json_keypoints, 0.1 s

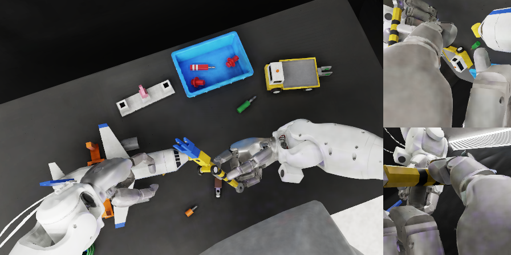R 285 -29 189, -40 75 52, -28 -64 71, 11, tips -38 -89 191, -36 -107 192, -19 -80 96, 0 -82 92, 20 -87 81. L 336 124 169, -34 -60 -72, 93 -13 -33, 28, tips -43 82 196, -41 117 196, -17 78 100, 1 80 93, 21 83 84. Camera 256 60 998, 19 -7 -98, -35 -94 0
{"right": {"points": [333.2, -119.2, 126.8, 289.6, -18.8, 178.3, 280.9, -38.7, 200.3], "thumb": [-37.9, -89.4, 191.0], "index": [-35.8, -106.9, 191.6], "middle": [-19.2, -79.8, 96.3], "ring": [0.2, -82.1, 92.4], "little": [20.0, -87.4, 80.9]}, "left": {"points": [377.7, 195.5, 255.9, 358.8, 120.6, 161.1, 314.0, 126.9, 177.1], "thumb": [-43.5, 81.8, 195.7], "index": [-40.5, 116.6, 196.2], "middle": [-16.8, 78.4, 100.1], "ring": [1.1, 79.7, 92.8], "little": [20.9, 82.5, 84.4]}}

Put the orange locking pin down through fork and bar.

{"right": {"points": [333.2, -119.3, 126.6, 288.1, -22.4, 182.1, 282.4, -35.3, 196.4], "thumb": [-38.1, -89.1, 191.2], "index": [-35.7, -106.8, 191.5], "little": [20.0, -87.5, 80.8]}, "left": {"points": [328.9, 206.7, 236.3, 324.6, 138.8, 134.2, 275.3, 140.5, 148.0], "thumb": [-43.1, 82.5, 195.4], "index": [-40.4, 116.1, 196.0], "middle": [-16.7, 78.4, 100.2]}}
